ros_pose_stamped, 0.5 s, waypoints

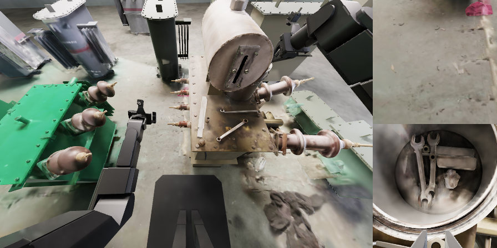R 686 -343 253, 45 14 -88, 14 -99 -8, 12. L 601 278 -26, 83 12 -55, 3 -99 -16, 99. Base. Camera 219 26 497, 51 0 -86, 0 -100 1
right_pose: {position: {x: 0.6858, y: -0.3426, z: 0.2530}, orientation: {x: -0.968, y: -0.060, z: -0.236, w: 0.056}}
right_gripper: {position: 0.0121}
left_pose: {position: {x: 0.6011, y: 0.2776, z: -0.0262}, orientation: {x: -0.879, y: 0.024, z: -0.469, w: 0.079}}
left_gripper: {position: 0.0989}
base: {forward: 0.0000, left: 0.0000, turn_left: 0.000}

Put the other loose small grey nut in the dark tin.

right_pose: {position: {x: 0.7730, y: -0.3387, z: 0.2229}, orientation: {x: -0.971, y: -0.031, z: -0.232, w: 0.056}}
right_gripper: {position: 0.0000}
